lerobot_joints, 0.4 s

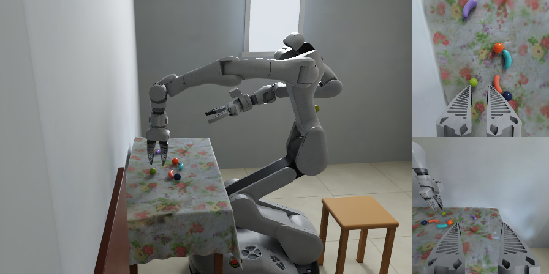R joints -143 4 9 -166 4 -23 7, 358 -258 172, 93 0 -36, 1 -100 1, 119. L joints -28 8 124 -53 -39 25 -63, 627 63 66, 6 -3 -100, -98 19 -6, 47. Camera 573 1787 811, -9 -93 -34, -100 10 0
{"right_j1.pos": -142.9, "right_j2.pos": 3.7, "right_j3.pos": 9.0, "right_j4.pos": -165.6, "right_j5.pos": 4.5, "right_j6.pos": -23.5, "right_j7.pos": 6.6, "right_grip.pos": 99, "left_j1.pos": -28.0, "left_j2.pos": 7.6, "left_j3.pos": 124.2, "left_j4.pos": -53.3, "left_j5.pos": -38.8, "left_j6.pos": 24.6, "left_j7.pos": -63.0, "left_grip.pos": 39}

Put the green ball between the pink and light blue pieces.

{"right_j1.pos": -142.9, "right_j2.pos": 3.7, "right_j3.pos": 9.0, "right_j4.pos": -165.6, "right_j5.pos": 4.5, "right_j6.pos": -23.5, "right_j7.pos": 6.6, "right_grip.pos": 99, "left_j1.pos": -27.3, "left_j2.pos": 6.8, "left_j3.pos": 124.2, "left_j4.pos": -51.8, "left_j5.pos": -37.1, "left_j6.pos": 21.8, "left_j7.pos": -61.5, "left_grip.pos": 40}
